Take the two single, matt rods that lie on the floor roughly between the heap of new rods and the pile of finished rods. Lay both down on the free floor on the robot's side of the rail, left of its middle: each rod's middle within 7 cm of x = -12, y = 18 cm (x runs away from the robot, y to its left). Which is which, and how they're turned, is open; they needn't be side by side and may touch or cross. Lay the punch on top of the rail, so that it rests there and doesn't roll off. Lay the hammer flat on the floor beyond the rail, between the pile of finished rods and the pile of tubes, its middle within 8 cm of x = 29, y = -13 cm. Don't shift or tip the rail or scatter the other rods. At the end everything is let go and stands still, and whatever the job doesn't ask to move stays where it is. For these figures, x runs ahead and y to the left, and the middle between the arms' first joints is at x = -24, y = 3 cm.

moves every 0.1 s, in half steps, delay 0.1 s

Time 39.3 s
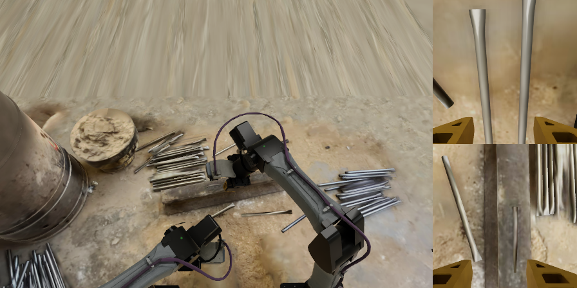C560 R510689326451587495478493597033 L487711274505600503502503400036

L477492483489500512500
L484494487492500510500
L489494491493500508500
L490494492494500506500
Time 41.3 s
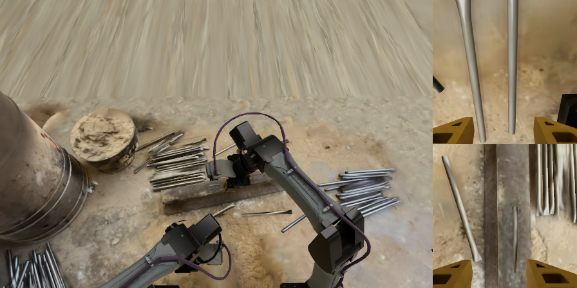C560 R510689326451587495478493597033 L485710272499600499501499400036

hold
hold
hold
hold
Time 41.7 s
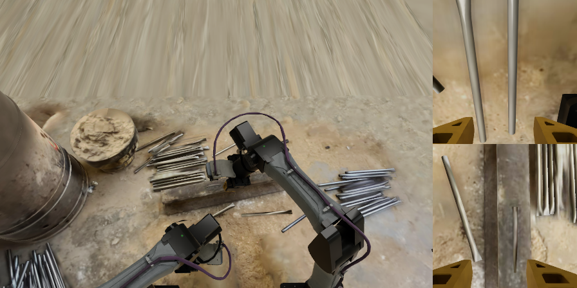C560 R510689326451587495478493597033 L485710272499600499501499400036

done
